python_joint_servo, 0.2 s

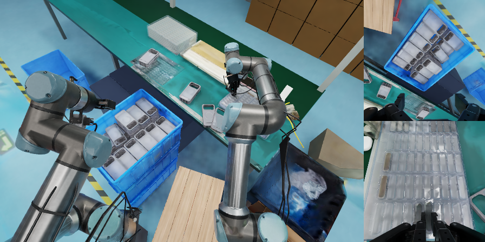R joints 87 -35 44 -86 -105 -48, 779 -283 71, -23 -25 -94, -73 68 0, 13. L joints 71 -127 112 -103 -82 -16, 373 356 420, 48 -2 -88, 2 100 -1, 88. Camera -82 48 1039, 55 0 -84, 3 -100 3
right.servo_j([1.519, -0.603, 0.761, -1.501, -1.835, -0.843])
right.gripper.move(0.013)
left.servo_j([1.244, -2.212, 1.950, -1.796, -1.438, -0.273])
left.gripper.move(0.088)

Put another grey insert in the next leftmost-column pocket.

right.servo_j([1.521, -0.599, 0.759, -1.501, -1.834, -0.842])
right.gripper.move(0.012)
